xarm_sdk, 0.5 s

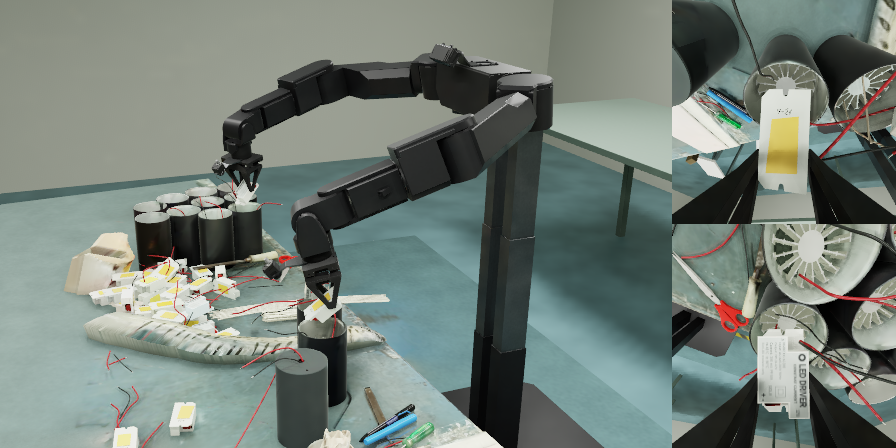R 511 -361 214, -11 -9 -99, 56 -83 1, 39. L 524 399 215, -24 7 -97, -25 -97 -1, 41. Camera 965 1698 866, -31 -89 -34, -94 33 0
right.set_servo_cartesian([510.7, -361.3, 213.9, 179.3, 8.4, 34.0])
right.set_gripper_position(330)
left.set_servo_cartesian([523.6, 398.9, 214.5, -179.5, 14.6, -14.5])
left.set_gripper_position(349)

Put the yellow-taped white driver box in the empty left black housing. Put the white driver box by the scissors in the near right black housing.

right.set_servo_cartesian([507.2, -370.4, 211.2, 179.6, 9.2, 33.0])
right.set_gripper_position(0)
left.set_servo_cartesian([517.0, 401.4, 212.9, -179.9, 14.9, -14.1])
left.set_gripper_position(0)
